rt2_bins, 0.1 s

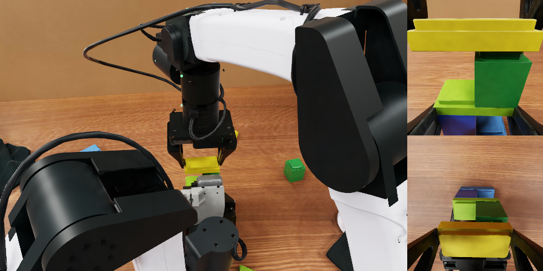R 348 -44 122, -1 3 -100, 1 -100 -3, 61. L 336 -42 50, 100 1 -8, 1 -100 -2, 61. Camera -56 -36 543, 75 -3 -66, -6 -100 -3

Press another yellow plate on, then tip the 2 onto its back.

0 128 128 126 127 130 128 116 128 128 128 128 128 128 115
